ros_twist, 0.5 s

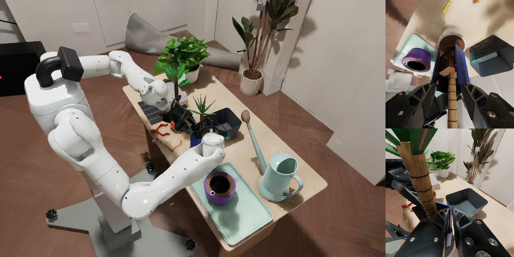R 509 -170 221, 38 79 -47, 90 -44 -1, 3. L 453 -146 222, 53 -41 -74, 61 79 -1, 42. Camera 83 -829 1082, 31 59 -74, 89 -46 0

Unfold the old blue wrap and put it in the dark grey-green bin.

right_twist: {linear: {x: 0.000, y: 0.000, z: 0.000}, angular: {x: 0.00, y: 0.00, z: 0.00}}
right_gripper: {position: 0.000}
left_twist: {linear: {x: -0.017, y: 0.008, z: -0.009}, angular: {x: -0.01, y: 0.00, z: 0.00}}
left_gripper: {position: 0.070}
